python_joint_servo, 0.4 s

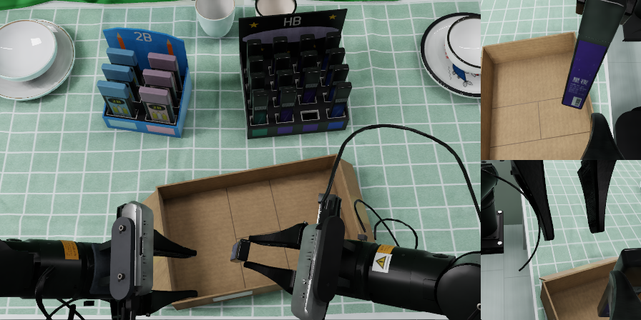R joints 46 56 -42 51 32 -73, 142 -16 266, 24 85 -46, 97 -18 17, 21. L joints -27 52 -44 -50 60 78, 125 72 237, 10 -78 -61, -99 -6 -9, 38. Camera 4 -2 851, 39 2 -92, 1 -100 -1
right.servo_j([0.807, 0.976, -0.739, 0.898, 0.557, -1.270])
right.gripper.move(0.021)
left.servo_j([-0.468, 0.914, -0.764, -0.873, 1.047, 1.367])
left.gripper.move(0.038)

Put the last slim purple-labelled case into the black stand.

right.servo_j([0.742, 1.159, -0.905, 0.519, 0.620, -0.716])
right.gripper.move(0.000)
left.servo_j([-0.529, 0.899, -0.825, -0.599, 1.071, 0.837])
left.gripper.move(0.039)
